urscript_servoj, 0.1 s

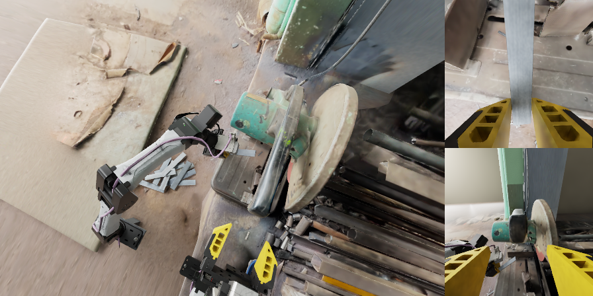R joints -3 39 65 -24 -3 1, 249 -205 591, 100 0 3, 0 -100 -1, 72. L joints -21 133 118 -54 35 53, 463 -74 251, 9 -64 -76, -99 -16 2, 24. Camera 302 -130 981, 22 10 -97, 42 -91 0
servoj([-0.0541, 0.6806, 1.1354, -0.4178, -0.0537, 0.0088]) # right
rq_move(60) # right
servoj([-0.3584, 2.3166, 2.0655, -0.9373, 0.6060, 0.9222]) # left
rq_move(191) # left

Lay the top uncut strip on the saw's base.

rq_move(61) # right
servoj([-0.3579, 2.3119, 2.0656, -0.9364, 0.6018, 0.9218]) # left
rq_move(206) # left
